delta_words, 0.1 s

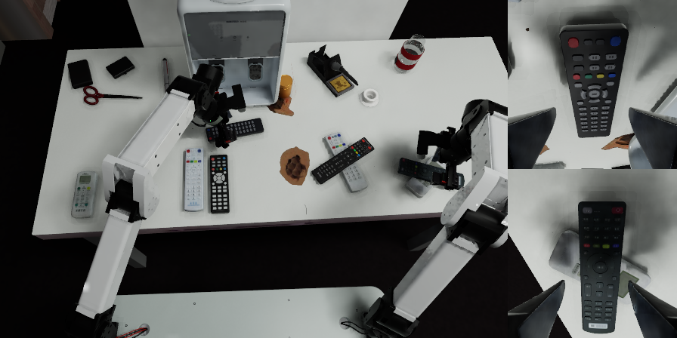R 496 840 382, -1 100 -3, 29 3 96, 69. L -41 858 517, 43 89 16, -23 -6 97, 71. Camera 893, 2 91 41, 100 -3 0

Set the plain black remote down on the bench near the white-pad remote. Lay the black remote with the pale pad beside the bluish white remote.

R right 2 down 15 away 2 tipaway 1 close 1 L right 3 down 16 away 3 ccw 1 close 1
